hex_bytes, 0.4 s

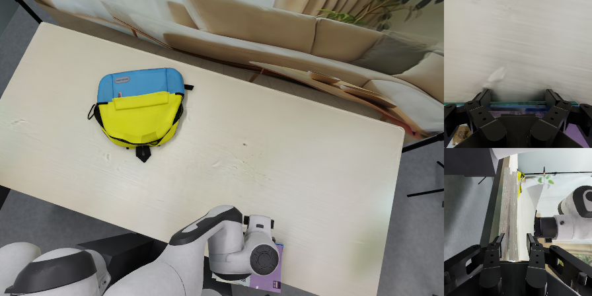R 157 967 -285, -43 3 90, -1 -100 3, 34. L 106 995 -78, 2 100 9, 99 -1 -15, 85. Camera 1003, 0 97 24, 100 0 0

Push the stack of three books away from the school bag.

8027FA8008008008009AC7FF8057FE800800800000
